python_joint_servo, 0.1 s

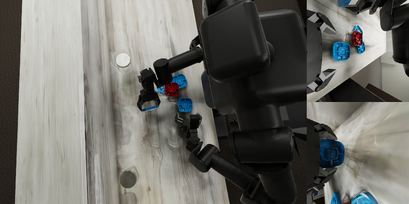R joints 13 -1 17 -101 -127 3 -75, 288 17 59, 2 67 -74, -97 -16 -17, 89. L joints 36 44 -28 -112 -15 -8 -44, 72 64 54, -9 -81 -57, -99 11 0, 107. Camera 286 166 1024, -3 -19 -98, -99 12 0
right.servo_j([0.232, -0.012, 0.288, -1.770, -2.223, 0.054, -1.309])
right.gripper.move(0.089)
left.servo_j([0.623, 0.768, -0.497, -1.959, -0.260, -0.137, -0.761])
left.gripper.move(0.107)

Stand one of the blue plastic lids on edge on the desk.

right.servo_j([0.197, -0.004, 0.318, -1.750, -2.296, -0.118, -1.328])
right.gripper.move(0.078)
left.servo_j([0.612, 0.766, -0.506, -1.957, -0.267, -0.140, -0.771])
